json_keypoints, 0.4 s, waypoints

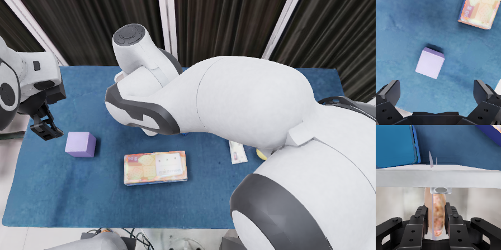R 468 165 118, -2 -1 -100, -72 69 0, 18. L 328 355 302, 0 0 -100, -90 -44 0, 85. Camera 123 14 864, 36 3 -93, 10 -100 0
{"right": {"points": [470.3, 166.6, 237.9, 481.5, 151.7, 117.9, 454.2, 178.0, 118.1]}, "left": {"points": [327.8, 354.6, 422.4, 280.8, 331.7, 302.4, 375.0, 377.8, 302.5]}}

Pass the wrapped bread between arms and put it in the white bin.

{"right": {"points": [468.7, 164.0, 234.7, 485.5, 146.7, 114.6, 450.5, 180.9, 114.7]}, "left": {"points": [327.7, 354.6, 422.4, 280.7, 331.7, 302.4, 375.0, 377.9, 302.5]}}
